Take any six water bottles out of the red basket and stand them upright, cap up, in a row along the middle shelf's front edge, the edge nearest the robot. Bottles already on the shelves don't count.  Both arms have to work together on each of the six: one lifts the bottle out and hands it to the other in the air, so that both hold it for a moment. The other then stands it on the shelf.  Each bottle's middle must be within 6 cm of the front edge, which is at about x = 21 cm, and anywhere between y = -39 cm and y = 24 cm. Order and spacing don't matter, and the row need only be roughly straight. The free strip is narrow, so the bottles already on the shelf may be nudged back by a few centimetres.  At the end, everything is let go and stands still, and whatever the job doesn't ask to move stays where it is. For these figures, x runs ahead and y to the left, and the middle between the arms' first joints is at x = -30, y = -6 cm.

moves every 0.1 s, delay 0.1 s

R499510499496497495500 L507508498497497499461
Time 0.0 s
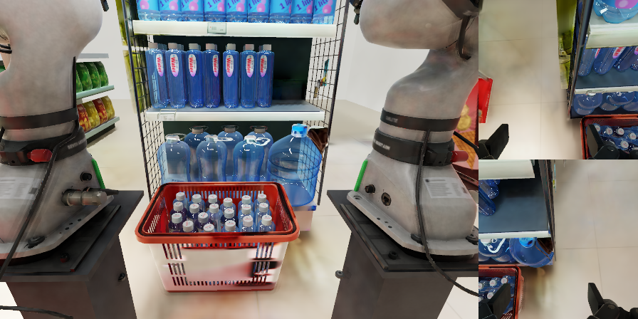C523 R595485443499589545600500502089e585433294 L401478442496587550600504500089e427432291

R499521498491493489500 L515516496495495498461
R498533497486488482500 L532534491489488495464
R498541496482485477500 L548550486484483492473
R499545495479481472500 L560562483479479490482
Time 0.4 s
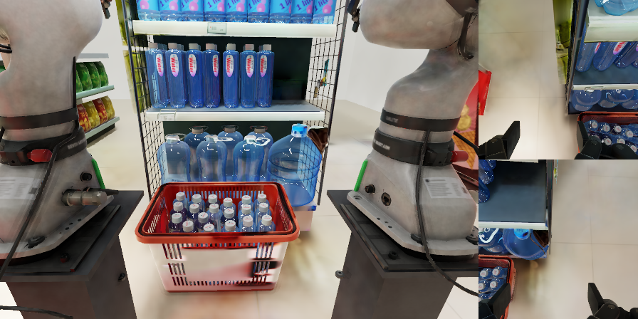C523 R594492442508593537599488511089e584429298 L407485440495590543600501508059e428430293

R500546495477478468500 L565568481477476490491
R501545497476474464500 L567570481476475489500
R501543498475471462500 L569571481476475489500
R500539502476468460500 L569572482476475488500
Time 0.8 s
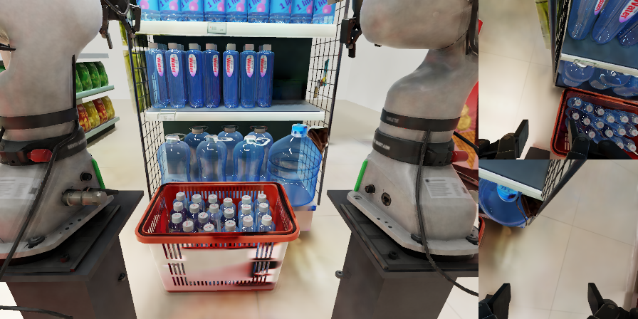C523 R594506441533592522584461538089e582419309 L426505435497598521595497531050e430423302

R498535506476465459500 L569572482475475488500
R492530512478462457500 L568573484475475488500
R486526517479459457500 L568572488475475488500
R475524522481456457500 L568574492480479490500
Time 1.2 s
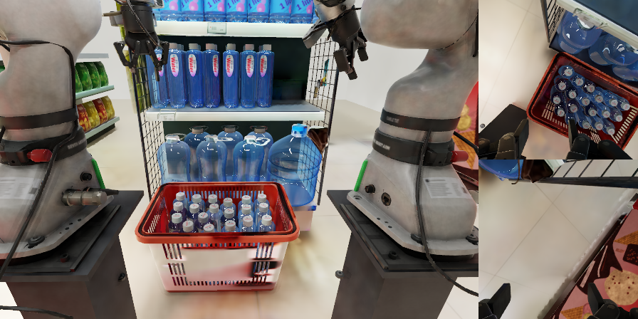C523 R592517443566572524533444576089e576411327 L445529427507600495583497556050e430411324

R466523526483455458500 L567576494483483492500
R453523528486453459500 L565580495489489495500
R442524529489452461500 L564582495493493496500
R429528526491452465500 L560585497496495497500
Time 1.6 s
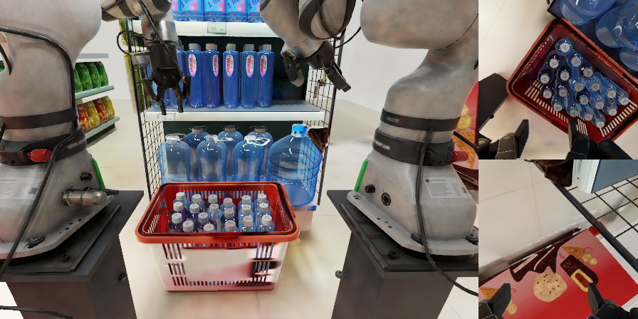C523 R582523449573549548475454585089e571407341 L459549425511599487577500564050e429407348

R418533523493452469500 L557588497497497497500
R409539514494452473500 L551591499497497497500
R402544505494452477500 L548594501497498497500
R401548492494454481500 L544598503496498497500
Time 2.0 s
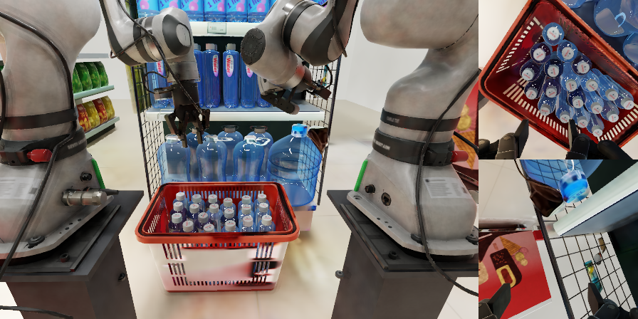C523 R558532453553532579424477560089e567407362 L472573424512598487576500565050e430413381

R402551483495457484500 L539601503497498498500
R410550474495460488500 L530598504498498499500
R416549467495463490500e469532566 L523593504
R429544465495468492500e469531550 L515574505
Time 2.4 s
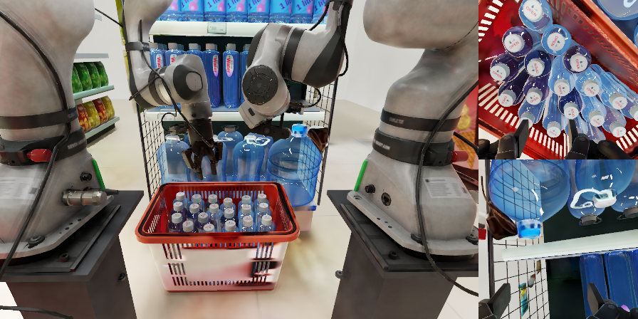C523 R531547446518532593402493521089e561412382 L480600423514598484575500566050e437431408

R439537466497472492500 L509556507
R460523479499482494500 L506533508
R477512491500491497500 L504515508
R489504501501497498500 L503504508
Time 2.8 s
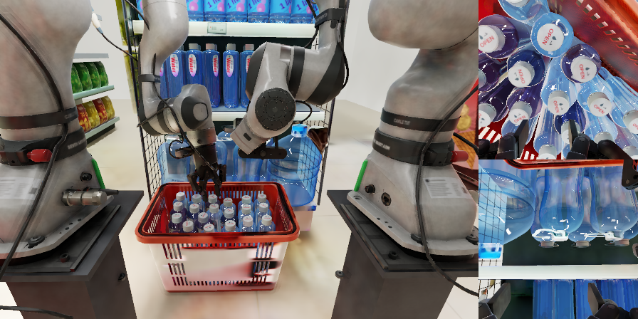C523 R518556436498536593400499498089e555419392 L482614423514597483574501567050e442445418

R494499506 L502498506
R495496507 L501497505
R496496506 L500497503
R496497505 L500497502
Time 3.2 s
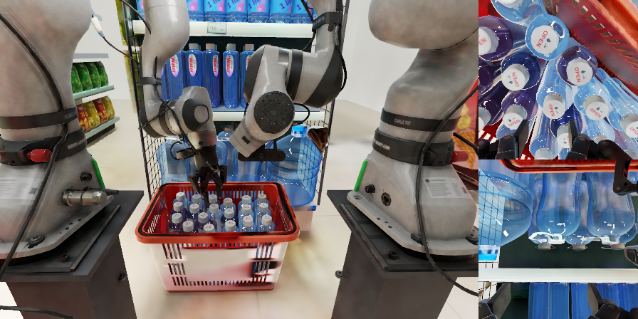C523 R517556437498535594400500498089e554420394 L483615425514598483575500567050e442446418

R497498503 L500497501
L499497501
L499497500
L499497500
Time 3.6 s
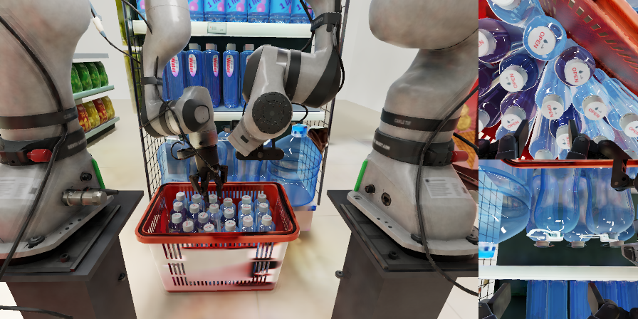C523 R516556438498534594400500497089e554420394 L483615425514598484575500566050e443446418

L498498499
L498498498
L498499497
L498499497
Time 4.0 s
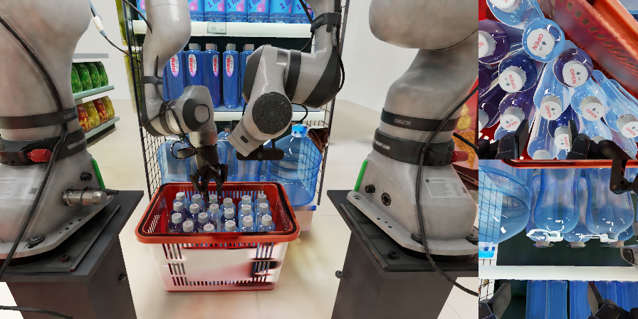C523 R516556437498534594400500497089e553420394 L483614426514598485575500566050e443446418

L498499497
L499499498
hold
hold
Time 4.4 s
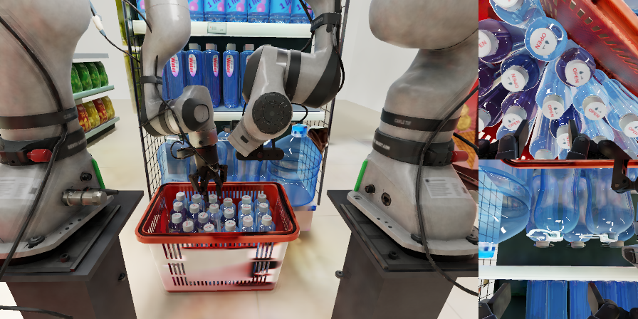C523 R516556437498534594400500497089e553420394 L483614425514598484575500566050e443446418

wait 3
R501503499 L501509502
R501505499 L502518504
R501511497 L502531504
R500515496 L503543504
R500520494 L504546504
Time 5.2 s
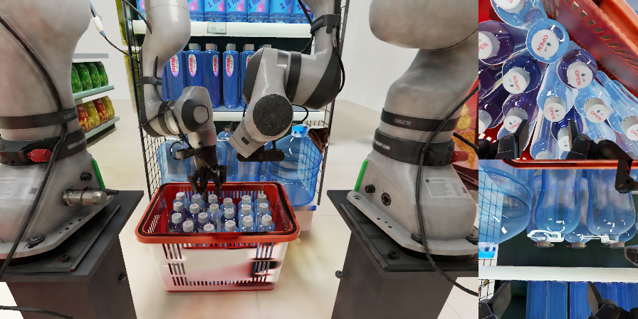C523 R517558437498534594400502497089e552423396 L482618425513598484574501567050e444449419

R500523494 L506544504
R500525493 L506535505
R500525493 L506525506
R500525493 L505517506501501499460
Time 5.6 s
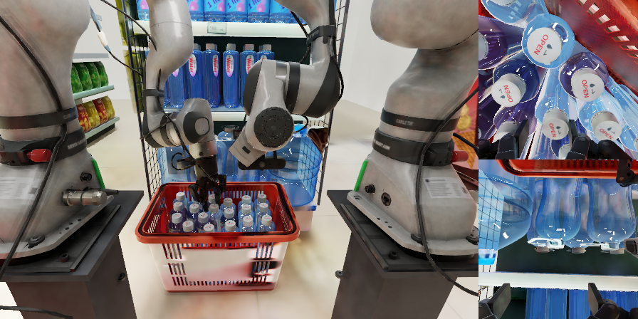C523 R517563436498534594400503497089e548428401 L482625424513598483574502567050e445455422

R499525493 L504513506502502499460
R499525493e480525511 L504511506502502499460
R499524494e479524509 L502511503501502499463
R499522494 L500510501500501500469
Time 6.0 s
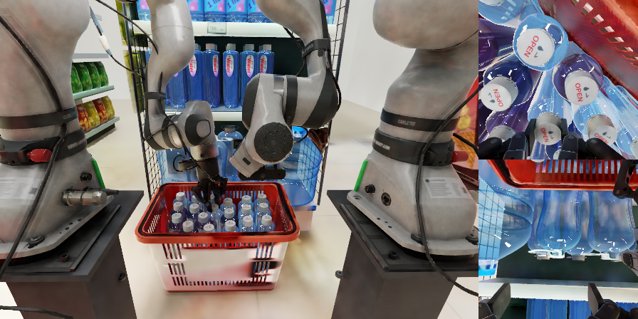C523 R517570434498535594400503497089e544434405 L483625426514598484574501567032e446456422

R499519494 L500510501500501500469
R499515495 L500510501500501500469
R499512496 L500510501
R499508498 L500502501
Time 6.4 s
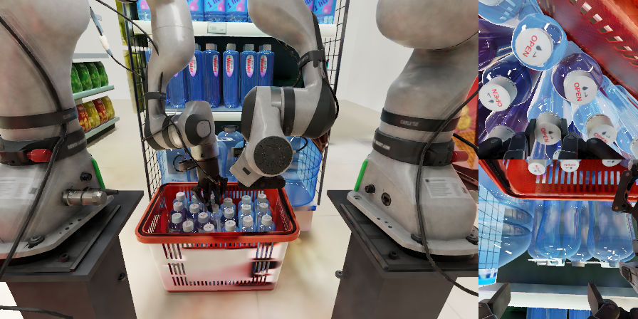C523 R517575433498535594400503497089e540439407 L483625426514598484574501567032e446456422

R499504499500500503500 L500493501
R499502499500500503500 L500473501
R499500499500500503500 L500452501
L499429500
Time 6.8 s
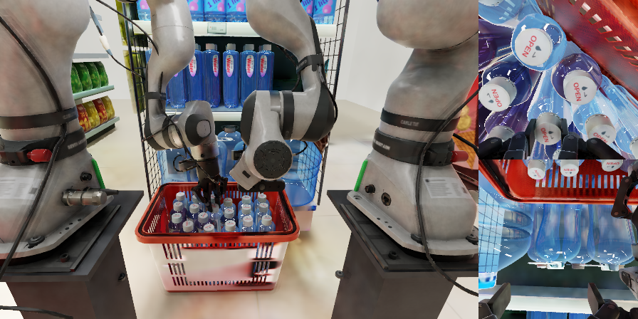C523 R517576433498535594400502497089e539441408 L484623427514598484575500566032e445452420

L499409498
L498395497
L495389497
L493389495
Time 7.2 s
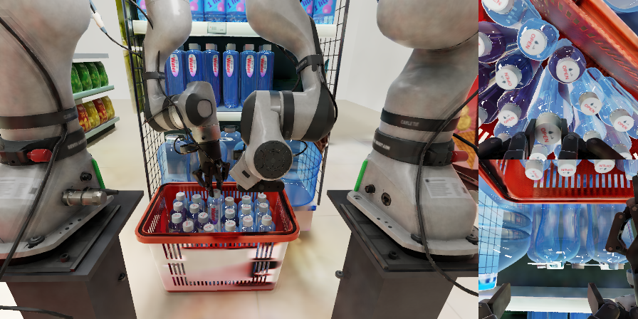C523 R517576433497535594400500497089e539441408 L485605428514598483576500565032e441438412

L491391494
L490394493
L489397492
L489399493502493501490
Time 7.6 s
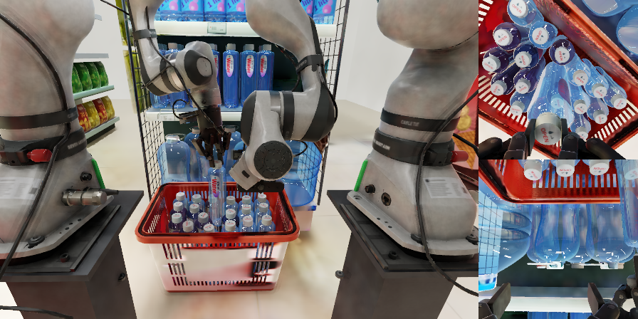C523 R517576433497535594400500497089e538441408 L486578428515597482575501566032e434419393

L489401494502487501490
L498414509502477502490
L508428524502469502490
L524451535502464502490
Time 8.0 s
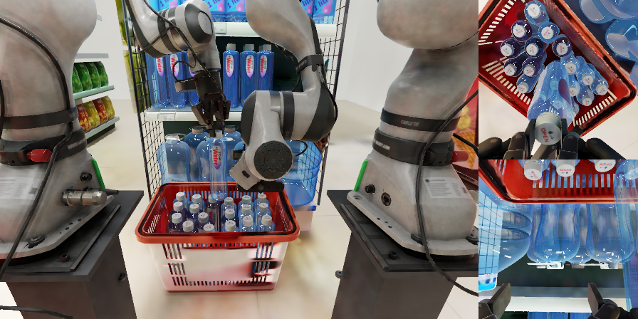C523 R517576433497535594400500497089e538441408 L488553432517598488559500581032e431408373

L540471540500462500490
L552485534499463499490
L560493528499465499490
L563497520499468499490
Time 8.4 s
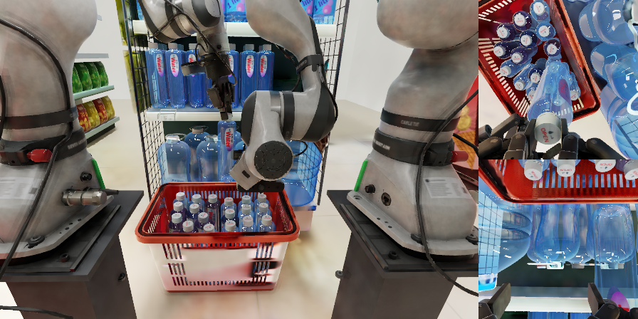C523 R517576433497535594400500497089e538441408 L498549440518598494531500595032e432408372

L563497513499470498490
L553495509499479498490
L541493508500487498490
L524491510501492499490
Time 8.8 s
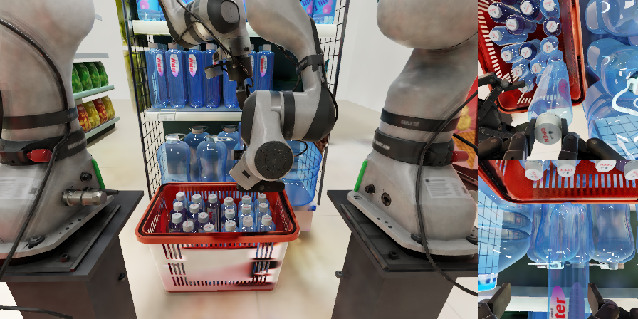C523 R517576433497535594400500497089e538441408 L514550441520598496510501599032e435411380

L512491512501495499490
L505490511501496500490
L502490510502497500490
L502490508502497500490
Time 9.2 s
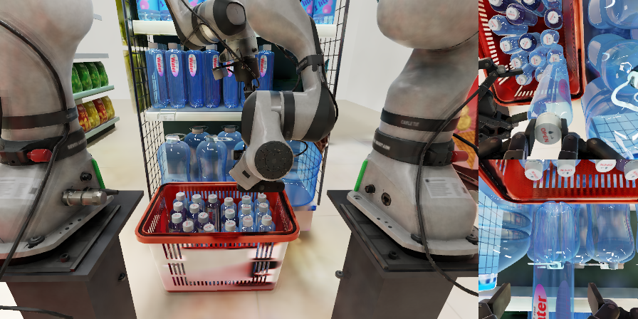C523 R517576433497535594400500497089e538441408 L516550442520598497508502600032e436412382

L503489507502497500490
L503490505
L501492503
L499494501
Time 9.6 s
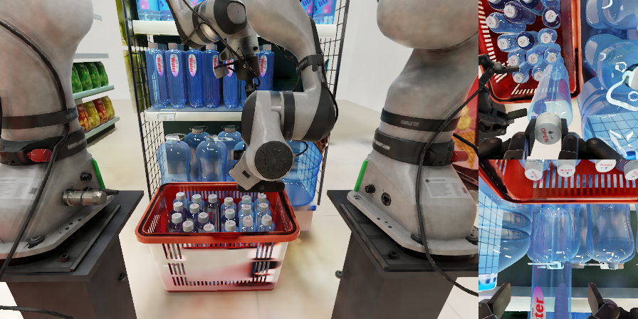C523 R517576433497535594400500497089e539441408 L518549444521598498506500600032e436412382

L497496500
L496498499
L496499498
L496500497
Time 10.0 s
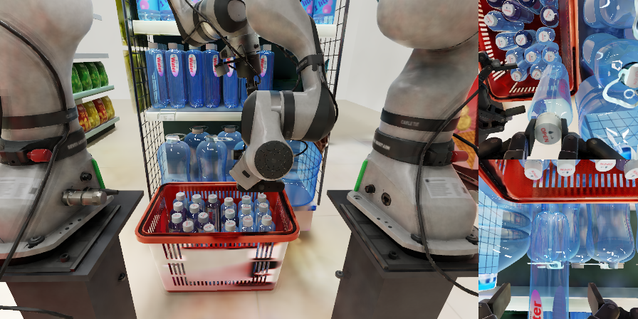C523 R517576433497534594400500497089e539441407 L518548444521598499505500600032e436412381

L496501497
L497501497
L497501498
L498501498
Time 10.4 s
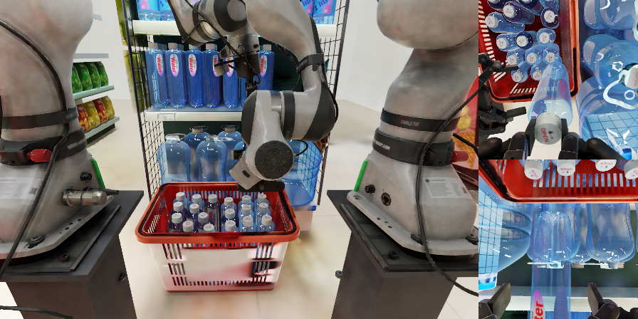C523 R517576433497534594400500497089e539441407 L517548444521598499505500600032e436412381

hold
hold
hold
hold
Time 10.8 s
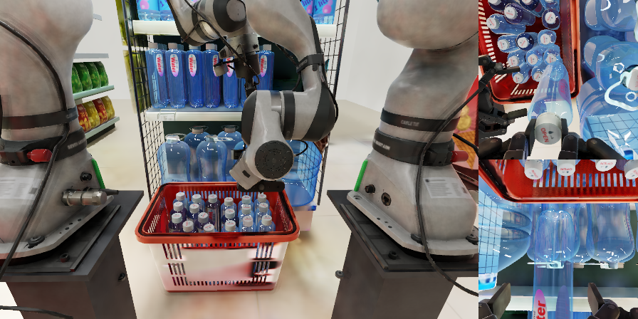C523 R517576433497534594400500497089e539441408 L517548443520598499506500600032e435412380

hold
R498503505
R496506511
R495507523501501499500
R495508535
R495508540
R497508542
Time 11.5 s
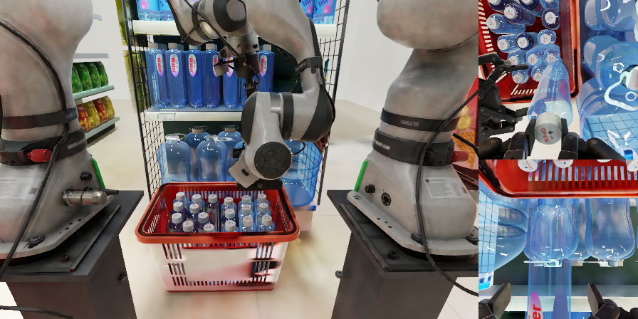C523 R515576439496532595400499496089e540441409 L517548443520598499506500600032e435412380

R499507535499501498500
R500506528e507499505
R500506517499501498460
R499506509498501498460
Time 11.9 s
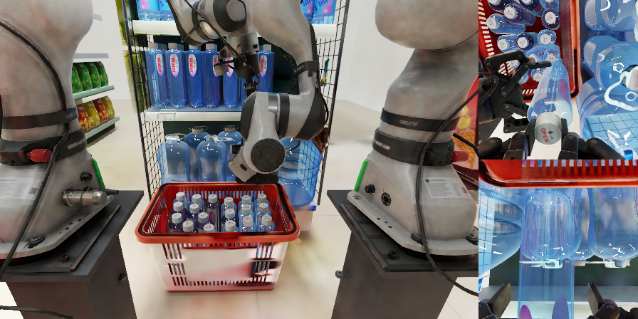C523 R516576448497531595400499497086e542441410 L517548443520598499506500600032e435412380

R497506505498501498460
R497505503498500498460
R498505503499500498460
R498505503499500498460
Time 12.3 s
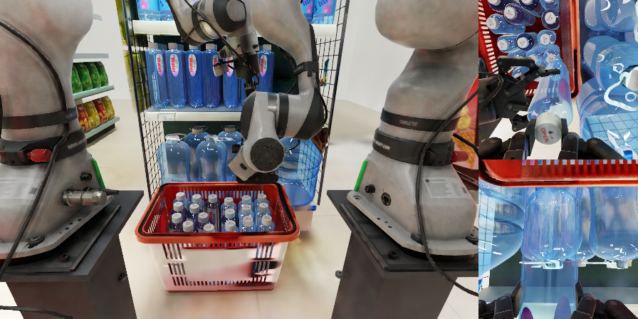C523 R515577449497532595400500497058e542441410 L517548444520598499505500600032e435412380

R498505503499500498460
R498505503499501499460 L502500500
R498504502 L503500499
R499504502 L504499498
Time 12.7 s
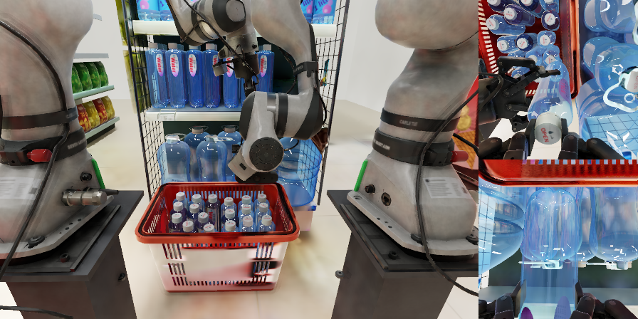C523 R515577449497532595400500497058e542441410 L516548444520598499505500600032e435412380

R500504501 L504499498500501499529
R500504500 L504499498499501499529
R500504500 L504499498499501499529
R500498501 L501501498499501499521
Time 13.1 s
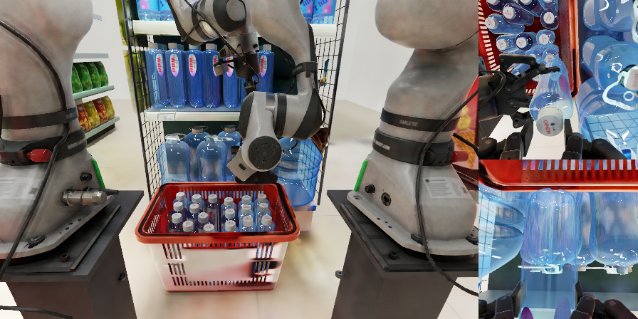C523 R515580449498535594400501497058e542441410 L518546444521598500506499600049e435412380

R500493501 L496505500498499500512
R501491501503500500490 L494507500
R501491500503499500490 L493508501
R501491500 L494507500
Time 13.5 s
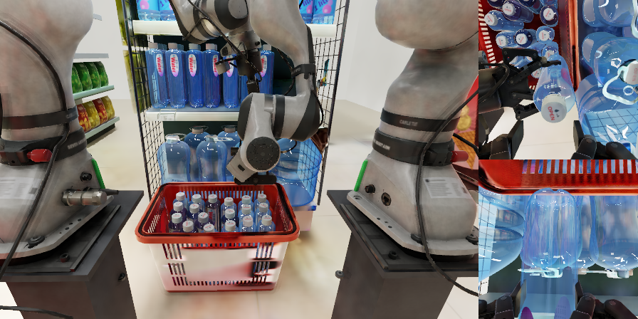C523 R515580450498534594400501498058e542442411 L518546444521598500505499600061e435412380

R501493499 L495507500
R502495498 L497505499
R502496498 L499502500
R501497498 L500500500
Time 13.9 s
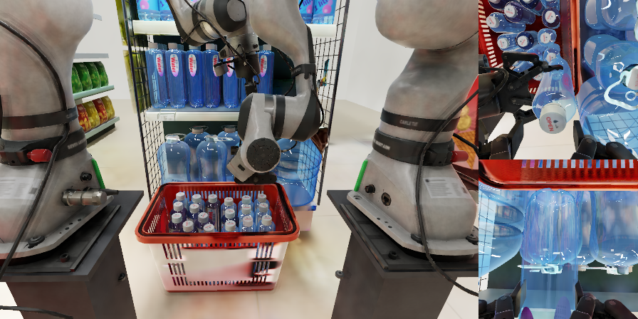C523 R515579450498533594400502497058e542442411 L517548444521598498505501600061e435412381

R500497499
R499497500
R499497500
R499497500 L491498500500501500500
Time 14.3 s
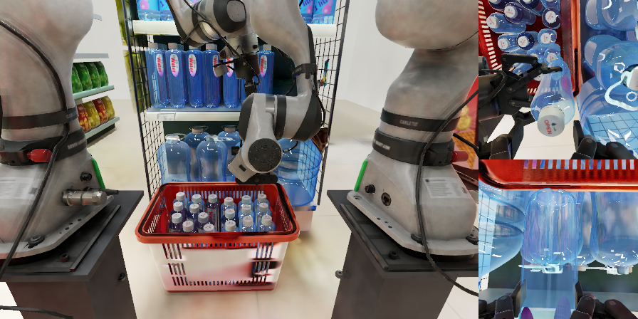C523 R515578449498533594400502497058e542441411 L517548444521598498505501600061e435412381

R500498500 L481498499500502500500
R505493503500501501490 L459498497501508500500
R511488505500502501490 L439498495501513501500
R524473511499504501490 L422500492502517501500
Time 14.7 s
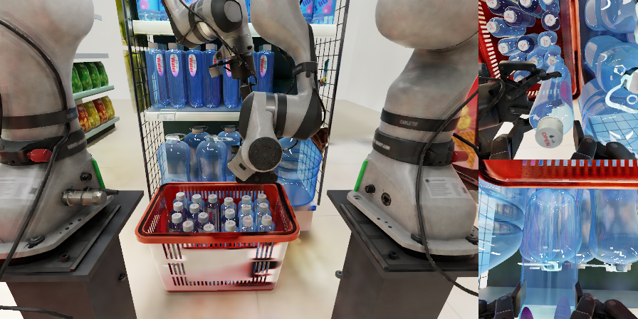C523 R515577450497532595400502496058e543439409 L510549444522597495512502599061e433411379

R535460516499506501490 L412501491502520501500
R548445522498508501490 L421520490503521501490
R556433525498509501490 L432538490503522502490
R560425526498509500490 L458561492502516502493
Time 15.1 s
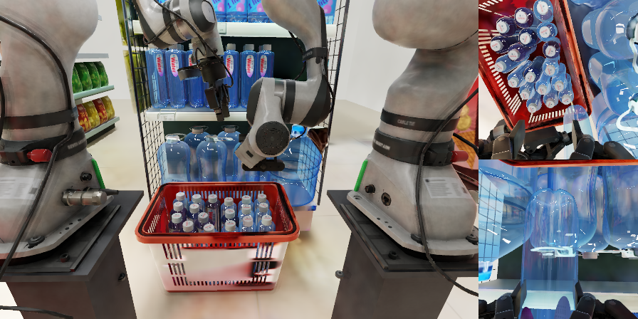C523 R528563456504533594400500504058e554425399 L484555442520598491534502594051e430410378

R561420526498509500490 L480577495502509501500
R561419527499508499490 L496590499501505500500
R560419528500508500490 L504598500501503500500
R561425532500507500490 L507601502
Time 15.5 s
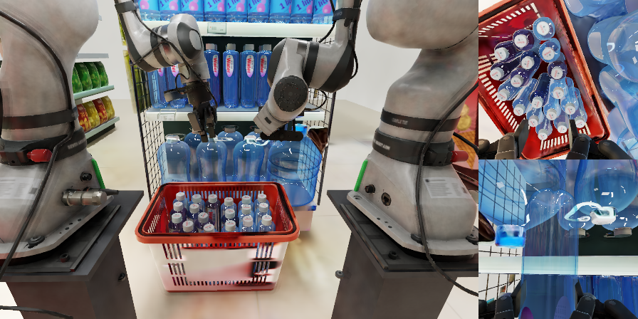C523 R543546464512534593401500512058e566411381 L479574440519598491538501592051e430417391

R560432534500507500490 L510602504
R554447534500505500490 L511594507
R548460533500504500490 L511587508
R535475528 L510569509
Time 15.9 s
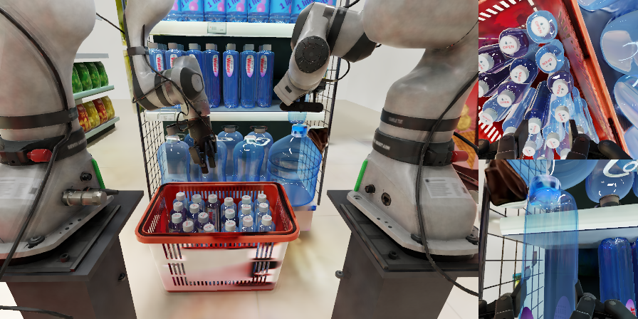C523 R561529472519533592402500520058e574405360 L479601439518598490538502592051e434434411

R525486524498502500490 L509553509
R512493519 L508532509
R503495517 L507517508502502499500
R498495516 L506507507503502500500
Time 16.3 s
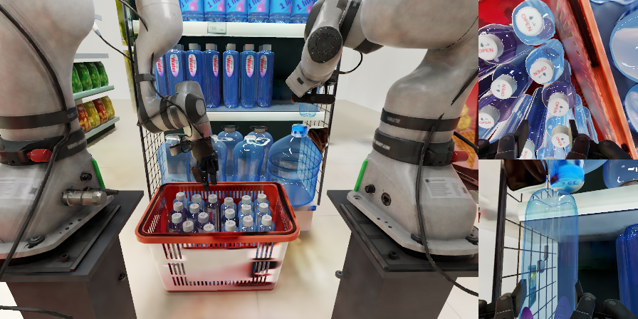C523 R568527474521533592403500523058e576405356 L480613440519598489538503592051e436446420

R497495516 L505503506503502500500
R497495516 L504502504502502500500
R497495516 L503503503
R498495514 L503503502
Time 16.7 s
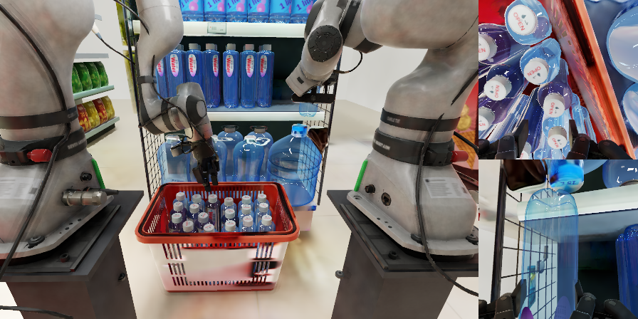C523 R567526476521534592402500522058e576405357 L480613441519598490540501592051e437447421

R499498510 L502503501
R500502505 L502503500
R500505501 L502502500
R499506499
